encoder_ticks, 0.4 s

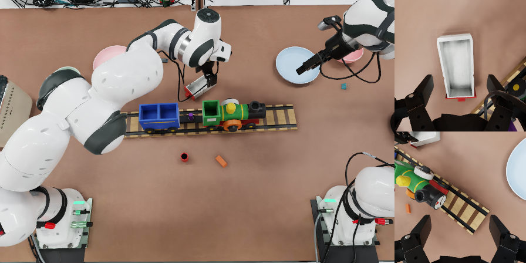R joints -11 -13 19 -140 39 124 -47, 444 -362 242, -1 45 -89, 52 -76 -39, 83. L joints -61 52 20 -72 -17 120 18, 521 -8 72, 0 3 -100, -84 -54 -1, 83. Camera -94 16 1035, 36 1 -93, -1 -100 -1
1919,1896,2262,457,2488,3453,1513,83,1359,2643,2275,1232,1853,3410,2258,83

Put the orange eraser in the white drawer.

1919,1896,2262,457,2488,3453,1513,83,1288,2437,2247,1060,1929,3388,2410,39
